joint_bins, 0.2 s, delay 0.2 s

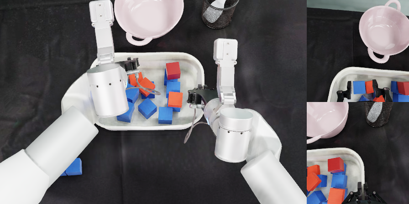R joints 17 17 -29 -99 67 45 -55, 505 -114 64, 65 8 -76, -4 -99 -14, 4. L joints -47 17 57 -81 -96 31 67, 562 72 99, 59 -3 -81, 9 -99 10, 44. Camera 91 22 1110, 35 -2 -94, -6 -100 0

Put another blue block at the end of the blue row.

128 128 128 128 128 128 128 0 130 127 132 135 134 124 119 162
